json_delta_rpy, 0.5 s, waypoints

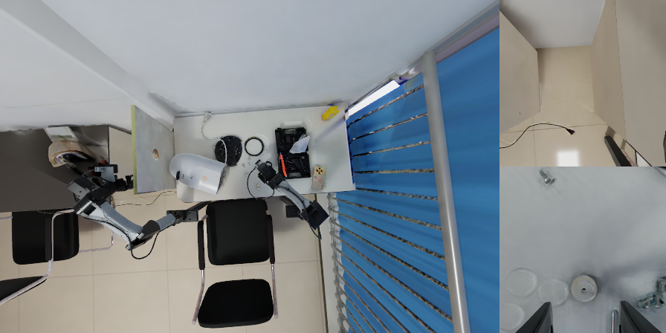R 275 -150 54, 26 24 -93, 67 -74 -1, 39. L 274 566 319, 48 -1 -88, 0 -100 1, 98. Camera 249 -73 1207, 5 1 -100, -4 -100 -1

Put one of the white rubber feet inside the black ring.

{"right": {"position": {"x": -2.5, "y": 0.1, "z": -43.3}, "rotation": {"roll": -0.1, "pitch": 0.1, "yaw": -0.1}}}
